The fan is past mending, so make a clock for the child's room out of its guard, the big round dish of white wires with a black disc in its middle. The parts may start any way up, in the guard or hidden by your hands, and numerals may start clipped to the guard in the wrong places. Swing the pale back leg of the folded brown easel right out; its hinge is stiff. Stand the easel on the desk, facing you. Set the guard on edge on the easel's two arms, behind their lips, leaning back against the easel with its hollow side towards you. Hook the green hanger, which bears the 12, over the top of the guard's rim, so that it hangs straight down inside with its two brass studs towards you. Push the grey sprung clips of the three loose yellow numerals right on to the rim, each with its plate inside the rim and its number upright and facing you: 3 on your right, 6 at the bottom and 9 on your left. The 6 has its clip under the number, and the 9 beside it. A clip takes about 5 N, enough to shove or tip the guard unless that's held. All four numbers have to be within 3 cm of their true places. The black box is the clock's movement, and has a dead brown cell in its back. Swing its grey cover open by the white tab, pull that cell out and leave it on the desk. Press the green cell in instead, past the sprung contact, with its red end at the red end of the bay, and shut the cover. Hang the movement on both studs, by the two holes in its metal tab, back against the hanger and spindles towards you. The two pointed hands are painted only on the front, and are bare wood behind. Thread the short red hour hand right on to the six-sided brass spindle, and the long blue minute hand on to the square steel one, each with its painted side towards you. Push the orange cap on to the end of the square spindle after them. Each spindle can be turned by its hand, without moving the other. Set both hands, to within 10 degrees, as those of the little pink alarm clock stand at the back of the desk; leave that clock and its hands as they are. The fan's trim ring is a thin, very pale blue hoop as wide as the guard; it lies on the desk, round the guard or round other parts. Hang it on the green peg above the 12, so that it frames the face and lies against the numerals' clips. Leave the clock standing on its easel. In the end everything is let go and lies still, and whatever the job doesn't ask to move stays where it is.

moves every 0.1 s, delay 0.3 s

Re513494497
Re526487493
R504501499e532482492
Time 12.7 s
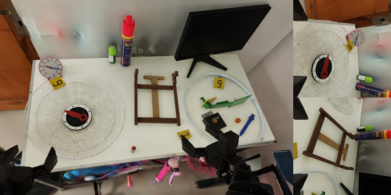C561 R570687319464557574591503542108e586675195 L430690299500557582600501500108e427677168

R505502499e532480492
R504502499e531479493
R504503499e530477494
R503503499e529476495
R503503498e528475496
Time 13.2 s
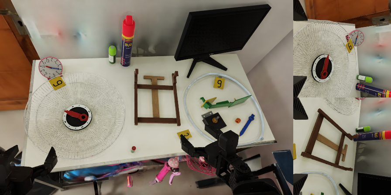C561 R569686320464556574591504542108e598668192 L430690299500557582600501500108e427677168

R503503498e527474497
R503503498e526472498
R502503499e525472500
R502503499e518479501
R502503498
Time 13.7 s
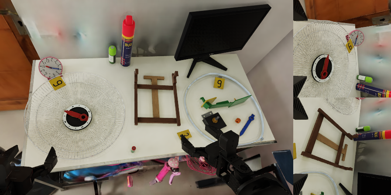C561 R570686320464556574591504542108e610657190 L430690299500557582600501500108e427677168

R501502499
hold
hold
hold
R507501509498508501460 L504502506497507504460
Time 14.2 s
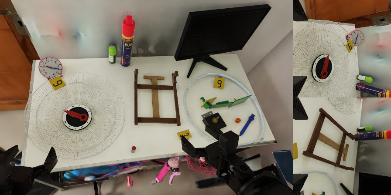C561 R570687319464557574591503542108e616652192 L430690299500557582600501500108e425677170

R513503517495515501460 L509505512495514507460
R513501521495517502460 L509503516495516509460
R512498523495517502460 L510505515494516509464
R512499523495517502460 L510504516494517509480e449484541
R512498524496517502466 L510504516494517509489e449477541
R511501523495517503478 L506505516494515510500
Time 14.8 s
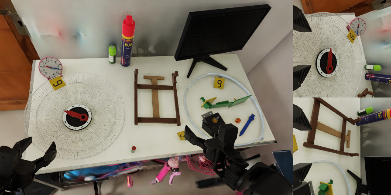C561 R576690326482564575598507518062e613659202 L434693303510564576597511478063e411675182

R511501522495517503491 L509505516494516509500
R511501522495517502500 L510505516494517509500e463465542
R510502522495517503500 L509505516494516509500e467461542
R510502523495516503500 L508506515494516509500
R511502522495517502500 L509506515494517509500
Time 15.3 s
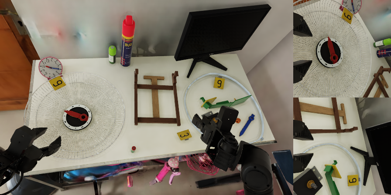C561 R585691336505571570598509484029e606669221 L440696311521574564583521448052e391663203

R511502522495517502500 L509506515494516510500
R509502522494517503500e491497535 L509505516494516510500
R510502522494517503500e493494535 L510505515494517509500
R512501522495517502500 L508505515494516509500
R512502521495517502500 L508506515494516510500
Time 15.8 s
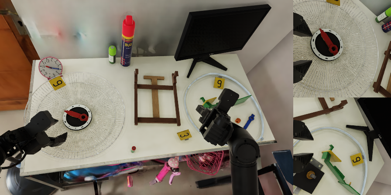C561 R592693346523578558587510452029e603668239 L445699317525584548560525424052e382647224

R513502521494517501500e548437537 L509506515494516509500
R519502519493517498500e536434541 L508506515494516509500
R520501519494517498500 L507506515494516510500
R517500521494517499500 L507506515494516510500
R516499522494517500500 L507506516494516509500
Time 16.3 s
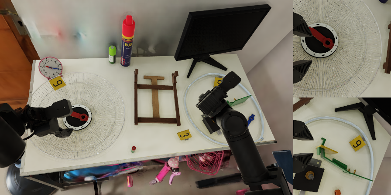C561 R598695356534585539567507426029e610653257 L451702324522593531530523408052e386637242

R517497523495518500500 L506506516494516509500
R514497521496517500500 L505505515495514509500
R507496515498510499500 L502503510497509506500
R502496508499503499500 L503503509497508505500
R500499502 L504504510496510506500
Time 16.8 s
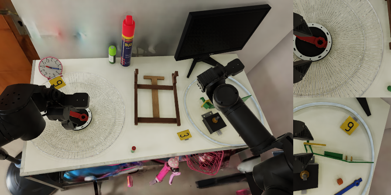C561 R606697365542589517541498409029e609635273 L455705331514598515499515401052e395630257

L505503510496510506500
Re502492502 L500502507498505504500
Re503490502 L500502506499504503500
R501497502 L501502505498505503500
R499498502 L503501506498505503500
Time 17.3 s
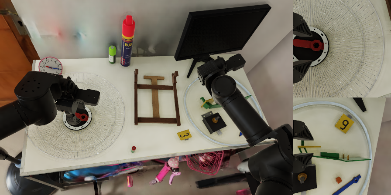C561 R607697366543589514538497408029e605632278 L458706335507599508483509402052e404628264

L502501506498505504500
L502502506498506504500
Re502491501 L501502505499505503500
Re502491501 L499501503
R502497501
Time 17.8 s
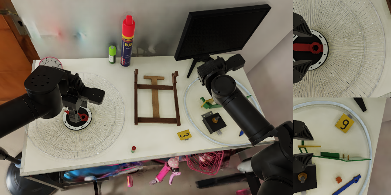C561 R607696367544589515538497408029e605630278 L460707337502600504472504404052e409627268

hold
hold
hold
R505510502 L500512500498500500500
R510519504 L500522500
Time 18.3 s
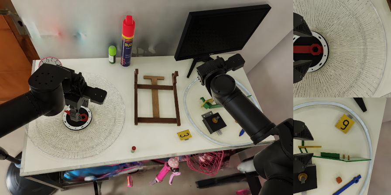C561 R607696367544589515538497408029e606628279 L459708338501600503471504404052e411627269

R510520500 L500523498498499499500
R506517500 L500519498
R505514501 L501516499498499500500
R505513500 L501514498
R504511500 L500512498
R501507500 L499508499
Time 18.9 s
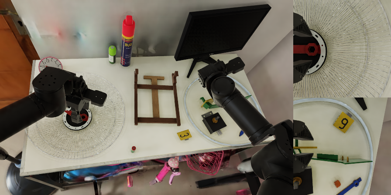C561 R611703369543589516538498408029e605629279 L459716338501600501471501404052e414630270

R501506499e500495502 L501507499
R502507500e500495502 L501507499
R506505501 L500508499
R504505501 L500509499
R501507501 L500509499
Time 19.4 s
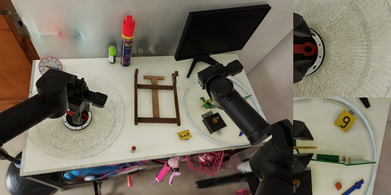C561 R612707369543589515539497408029e604630280 L460720338501600500472500404052e416632270

R500506500500500500471 L501506499499500500460
R500503498500500500471 L500503499499500500460
R499502499500500500480 L500501499500500499460
L500501499500500499470
R500501499500500500495 L500501499500500500470
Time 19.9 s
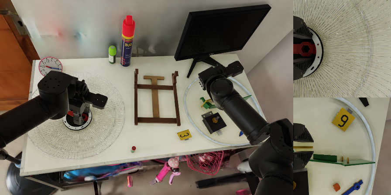C561 R613708369543589516538498408005e603630280 L460722338501600500472500404031e417633270

R500501499500500500495 L501501498500500500470
L501501498
hold
hold
hold
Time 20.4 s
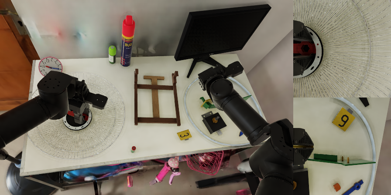C561 R613708369543589516538498408005e604630279 L460722338501600500471500404031e416633270

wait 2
R497497502506499501495 L500486500
R494494505512498501495 L501471499
R494493504511498501495 L502467502
R493496503512498502495 L512473494500500499490
R493497505514498502495 L520478484499499498490
R495500502512498501495 L522480483
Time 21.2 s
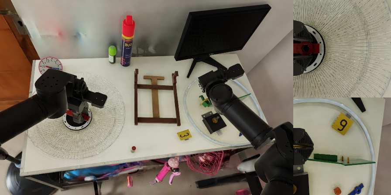C561 R612707370542587527540509409005e608630276 L459715337501600500472500404031e414631269

R494500503511498501495 L522486481
R494499504512498501495 L526491477500500498490
R494499504513498502495 L529494474
R497500502507499501495 L517496485
R498502501506499500495 L518496484499500498490
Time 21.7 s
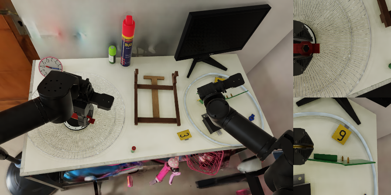C561 R608706373538579548542531415005e614632270 L470708327503600499473499404031e412628269

R496501505510499501495 L523495479
R494506503510499501495 L529495474499500498490
R497504501506499501495 L519496484
R497502500 L518496484499500498490
L523495479
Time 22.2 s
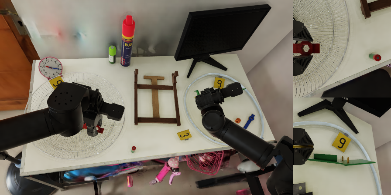C561 R607708374536570561543546422005e615634267 L480706317505600497475499403031e412629269

L530495473499500498490
L519496484
R499500500500500500535 L518496484
R499500500500500500535 L522495480499499498490
R500500500500500500529 L530495473
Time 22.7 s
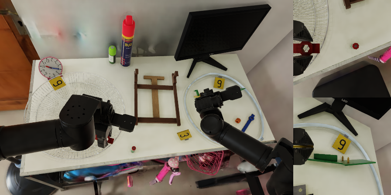C561 R606708375535569563543547423005e616635266 L490705307507600496475498403031e416631270

R500499500500500500512 L517497484
L519498483500500498490
L522498480
L529498472499500498490
R501500497 L519513484499500501490
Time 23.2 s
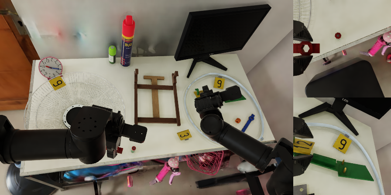C561 R606708374535570563543547423038e616635266 L499704299509599496478498402031e421633271

R500502492 L509529494500501503490
R500503491 L501529499501500504490
R502506490 L498527504501500504490
R503507489 L495528512501500504490
R504509488 L491526516500500504490
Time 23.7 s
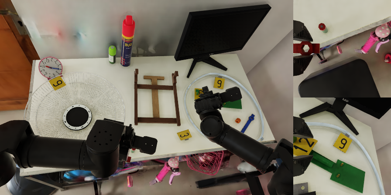C561 R605709372535570563543547423039e617635265 L506711292507600496478498403031e428638272

R504509489 L490520519500500503490
R505509490 L492514517
R504510491 L494512513e501507497
R501505487 L497507507
R499500483 L499502501
